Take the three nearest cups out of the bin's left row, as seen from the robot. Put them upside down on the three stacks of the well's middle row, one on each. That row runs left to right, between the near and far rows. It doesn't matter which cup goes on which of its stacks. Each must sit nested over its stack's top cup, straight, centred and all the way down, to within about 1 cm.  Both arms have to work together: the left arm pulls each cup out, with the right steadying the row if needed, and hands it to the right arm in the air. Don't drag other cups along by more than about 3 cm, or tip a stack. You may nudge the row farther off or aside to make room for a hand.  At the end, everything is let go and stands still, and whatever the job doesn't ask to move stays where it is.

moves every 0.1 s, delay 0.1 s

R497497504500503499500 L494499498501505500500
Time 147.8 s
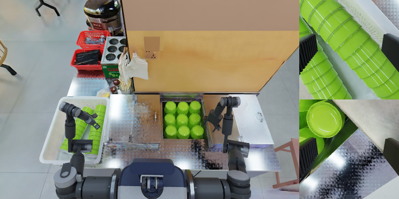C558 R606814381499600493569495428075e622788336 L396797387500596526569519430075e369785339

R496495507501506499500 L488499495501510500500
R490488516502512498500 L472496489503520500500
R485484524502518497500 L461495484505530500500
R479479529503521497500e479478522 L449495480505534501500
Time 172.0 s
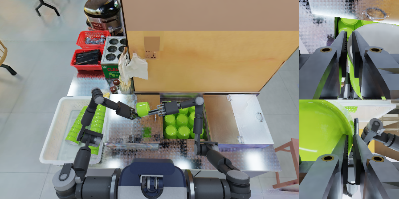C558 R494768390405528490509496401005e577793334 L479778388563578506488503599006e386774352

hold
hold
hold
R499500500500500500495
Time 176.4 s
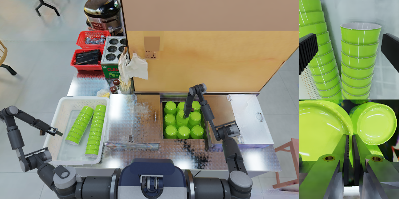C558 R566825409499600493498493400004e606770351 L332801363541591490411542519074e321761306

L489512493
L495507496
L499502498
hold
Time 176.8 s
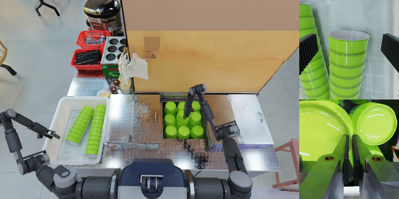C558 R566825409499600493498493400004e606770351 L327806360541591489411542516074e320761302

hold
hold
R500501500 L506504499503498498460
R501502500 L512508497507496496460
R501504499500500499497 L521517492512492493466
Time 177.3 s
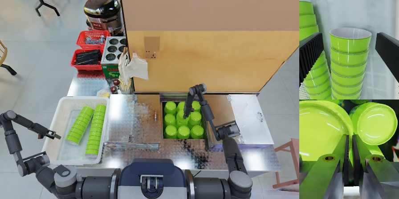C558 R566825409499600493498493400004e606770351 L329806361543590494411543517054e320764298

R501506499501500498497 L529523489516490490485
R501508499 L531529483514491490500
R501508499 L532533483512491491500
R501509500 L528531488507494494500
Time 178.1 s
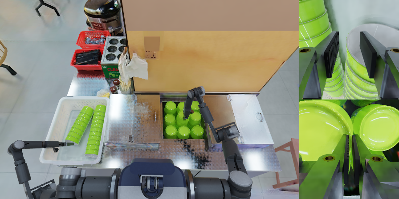C558 R566832409502600495498495400004e607773349 L349825357556578528417554515027e330789265

R500512499 L511513506
R500512499 L508508508
R500512500 L506506509
R500510500 L504504507
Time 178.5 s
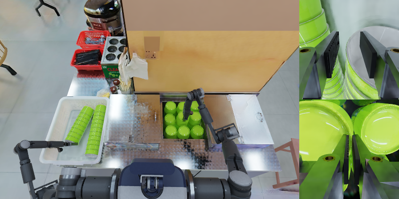C558 R566837409502600495498495400004e607775348 L353831359556578528417554515027e333792266

R500508499 L503502505
R500505499 L501501503500500500474
R501503500 L500500501500500500474
L500500500500500500486
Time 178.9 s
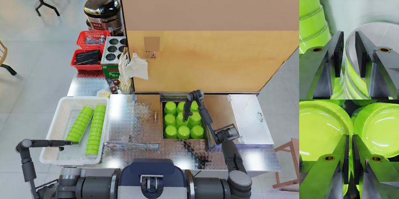C558 R566840409502600495498495400004e607776348 L354831361556578528417554516011e333792267

L500501500500500500495
L500500500500500500495
L500500500500500500495
L500500498
L499501495
R499500500500500500519 L498501490
R500500500500500500519 L497501486
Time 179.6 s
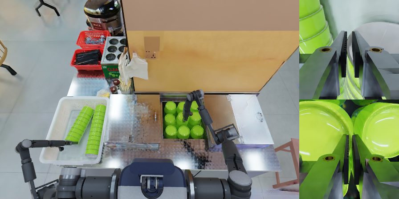C558 R567840409502600495498495400005e607776347 L354831360556578528417553516006e333792266

R500500500500500500516 L496500480
R500499500 L495500476
R500491500 L496496478
R499485500 L496492481
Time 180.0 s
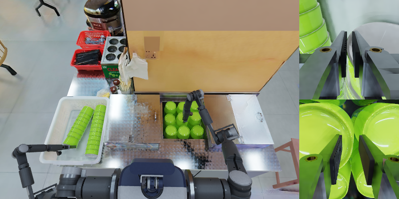C558 R567840409502600495498495400021e607776348 L352831352556578528417554516006e333791259

R498474501500500502540 L496478486
R497464501500499504540 L498466490
R497458502500500506540 L497452495501502501495
R496456502500500507523 L497441497502503501495
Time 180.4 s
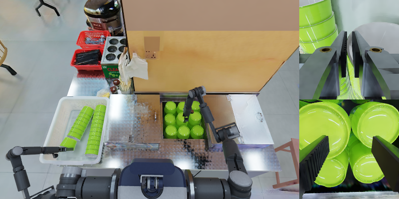C558 R566828408498600494499494400058e607772350 L352820346557578527418555516006e330788257

R492458502500499509511 L502439506504505502495
R488461501500499510500 L507441513505507502495e481479532
R483469499499500513500 L521454530508512503495e486484545
R478475498499500516500 L535466545510516503495
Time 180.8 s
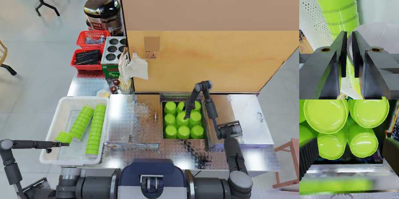C558 R561811409483598493501493400074e608767352 L355796349558577526419552526006e323779267

R476480497499499516500 L541473549510517503495
R475484496499499516500e491510497 L541476551511517503495
R474484496499499517500e490513496 L545477553511518503495
R471483495498499518500 L548476554511519503495e522495578
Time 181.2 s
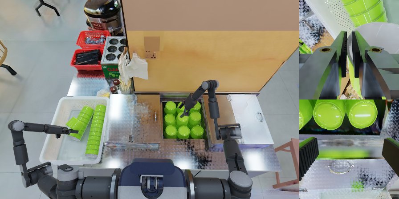C558 R551802408460591492503493400074e607770352 L372786369561577521427543553006e323775292

R471483495498499517500 L555478545511518502495e528498571
R471483495499499517500 L563482535511517501495
R472483495498499518500 L570490519509516502495
R472483495498499518500 L575495508508514502495
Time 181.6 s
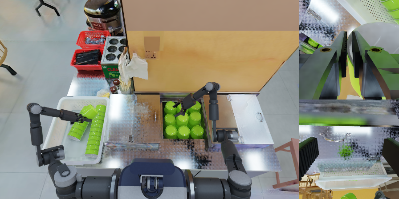C558 R538794406438577490507493401074e603775350 L396779385563576517442532575006e335774318

R471483495499499518500 L576497504508514502495
R471483495499499518500 L577498503507514502495e542508538
R471483494498499518500 L577498502507514502495e546506538
R471483494498499518500 L578496502507514501495
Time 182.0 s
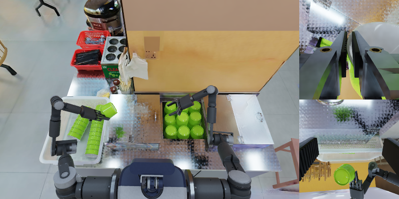C558 R526786404419557488510494401074e597780347 L427778387563576513458521588006e350776333

R473484495498499517500 L578497502507514501495
R474484495498499516500 L578497501507514502495
R475485495498499515500 L575497501507513502495
R477487495499499514500 L573497501507513501495
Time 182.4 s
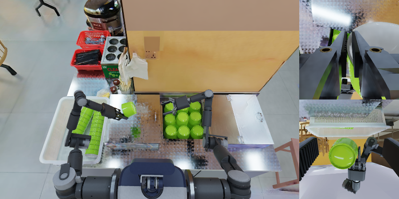C558 R515779403407535486513495401074e590785343 L459777388564577508475510596006e369775346

R484491497499499510500 L554498500505510501495
R490494497499499506500 L535498499503506501495
R495497499500500503500 L517499499502503500495
L505500499e508502501
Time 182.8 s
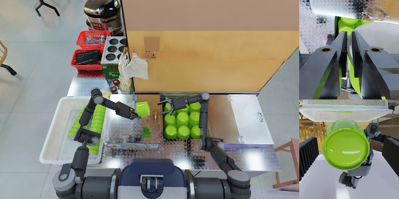C558 R509775402404523485515496401074e585787341 L479777388563577506487504599006e382772352

hold
hold
hold
hold
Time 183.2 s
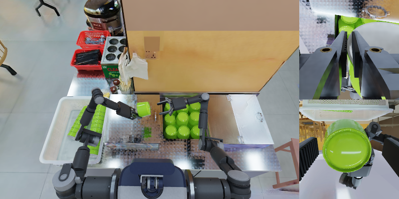C558 R508775401404522485515496401074e585788341 L479777388563577506487503599006e384772353

R498498497500500500460
R496496494500500499460
R491493489500500499460
R487491485500501498479
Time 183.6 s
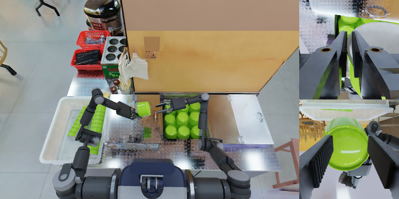C558 R507773400404523485514496401034e583788340 L480777388563577506488503599006e384772353

R485490483
R485489482501501498500
R486492485
R486494488e500504495
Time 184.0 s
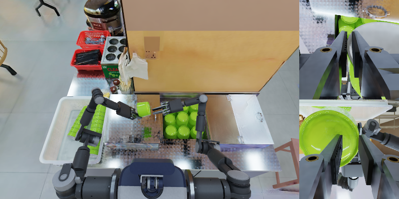C558 R501769393404525487513496401020e579791337 L480777388563577506488503599006e384772353

R487498492e503504497
R489503495500500498500
R491503497
R492502498
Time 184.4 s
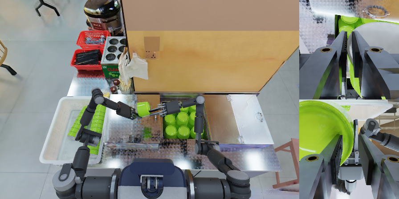C558 R496768390404527487512496401020e579792336 L480777388563577506488503599006e384772353

R494501498
R496501498e508502500
R498501499500500500480e509502500
R500502499501500500479
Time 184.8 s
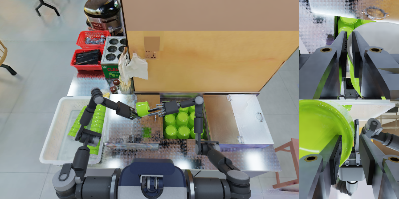C558 R494769391404527488511496401016e579792335 L479777388563577506487503599006e384772352

R499500498500499500490
R500502499 L507497500
L507497500
L503499499
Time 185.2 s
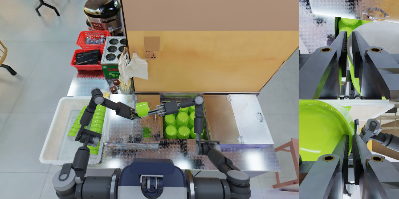C558 R494769390404527487512495401005e580792335 L479778388563578506487503599006e384773352

hold
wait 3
L501499500500500500521
L501499500500500500521
L501499500500500500518
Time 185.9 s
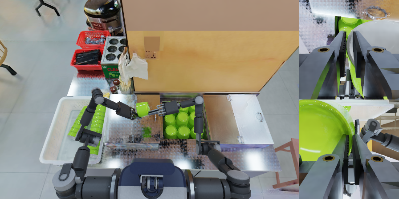C558 R494769390404527487512495401004e580792335 L479777388563577506488503599016e384773352

hold
hold
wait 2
R504499500 L497501500
R508497500 L494502500
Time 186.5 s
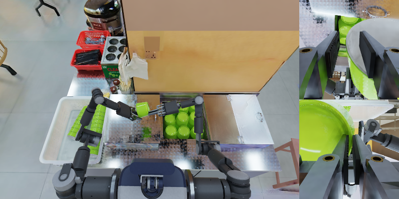C558 R494769390405527487512495401004e581792336 L479777388563577506488503599026e384773352

R516500503500501497496 L486504499
R523503507501501493496 L480505499
R530513513502501484496 L471505500500500502540
R535521517502501476496 L465505500500500503540
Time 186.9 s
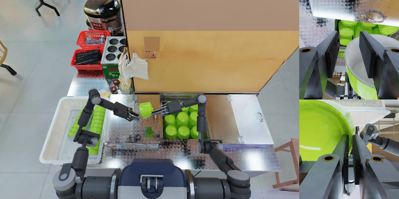C558 R502771391407535487512495401004e585790339 L473778387563578506488502599032e380773351

R535524519502501472496 L461503501500500504538
R533526521502501471496 L458501501500501506519
R533526520502501471496 L455501502500501506508
R533526520502501471496 L453500503500501506500
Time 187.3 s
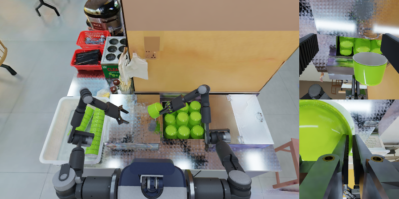C558 R516783399429570489508492401004e594776349 L457780387557582504490502599074e371772349

R532526520502501471496 L455500502500500506500
R532525520503501471496 L457499502500500506500
R529526518502501472496 L463499502500501505500
R527527516502501473496 L468499502500500504500
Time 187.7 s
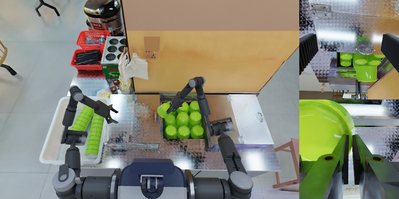C558 R531796407466594491502491400004e594761356 L438780388550587503491501600074e362768347

R519530511501500480496 L478500501500500503500
R512532507501500485496 L486500501e498499500
R507538503500500490496 L493500501
R501542499500500495497
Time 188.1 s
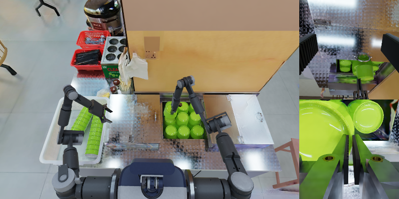C558 R539810411494600493499493400004e589756358 L429779389547588503491501600074e359766346

R500539498500500497497
R500534498499500497497
R500524498
R500514498e495509496
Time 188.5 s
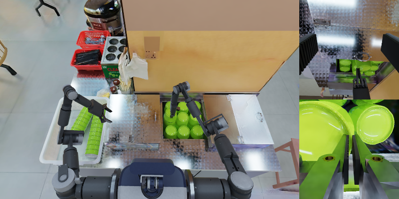C558 R539825411499600492498492400004e587761355 L429779389547588503491501600074e359766346

R500507499
R498502499
hold
hold
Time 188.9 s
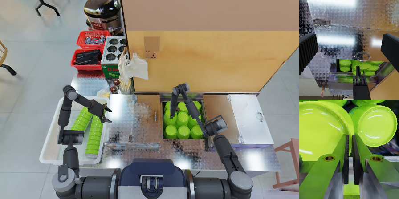C558 R540827411500600493498493400004e586763355 L429779389547588503492501600074e359766346

hold
R500501500501500499497
R500502500
R500504499501500499497
R501505499
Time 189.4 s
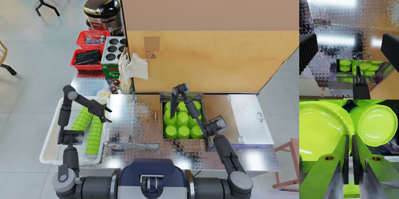C558 R539828411500600494498494400004e586763354 L429779389547588503492501600074e359766346

R501507498502500499497
R500508498502500498497
R500510499
R500510500
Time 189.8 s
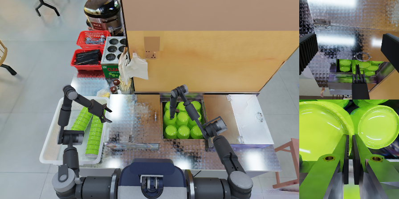C558 R539831410502600495499496400004e587766353 L429779389547588503491501600074e359766346

R500510500
R501511499
R500512499
R500512500
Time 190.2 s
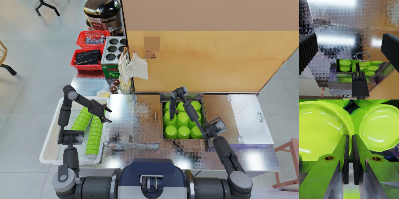C558 R539835411502600496498496400004e587767353 L429779389547588503491501600074e359766346

R501512500
R500512499
R500510499
R501508500
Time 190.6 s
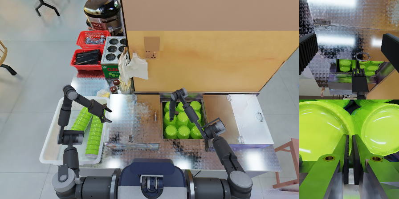C558 R539840411502600496498496400004e586769352 L429779389547588503491501600074e359766346

R501505500
R500503500
hold
hold
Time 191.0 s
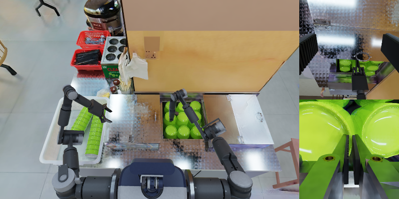C558 R539842411502600495498495400004e586770351 L429779389547588503491501600074e359766346

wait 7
R500500500500500500519
R500500500501500500519
R500500500500500500516
hold
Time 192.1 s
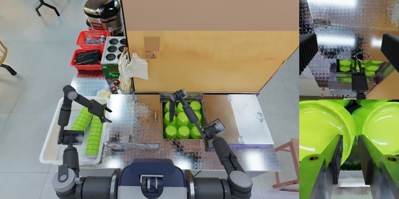C558 R539842410502600496499496400020e586770351 L429779389547588503491501600074e359766346

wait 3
R500499500
R500497500
R501488500
R501480500
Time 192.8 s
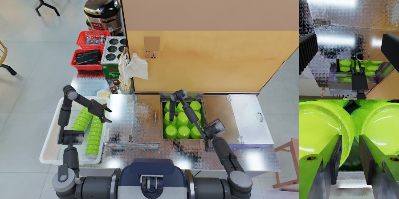C558 R539841410502600495499495400021e586770351 L429779389547588503491501600074e359766346

R505467501501501500540
R510458501501501500540
R523456502501500499540
R534456501501500499523
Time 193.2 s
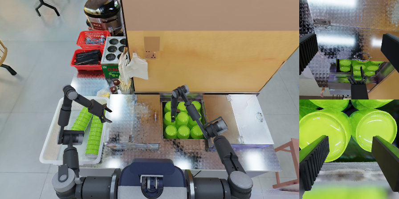C558 R543827409503600495498495400058e590766354 L429779389547588503491501600074e359766346

R545461500502500498511
R554466500502500497500
R560466499502500497500
R564465499503501497500e540493499
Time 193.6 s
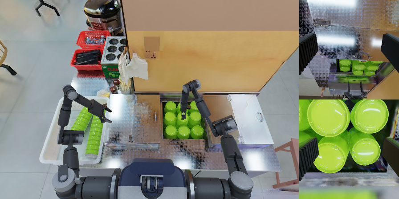C558 R562811408506600497499497400074e603761355 L429779389547588503491501600074e359766346

R557469499502501497500e534493498
R547474499501501498500
R533482500
R522488500
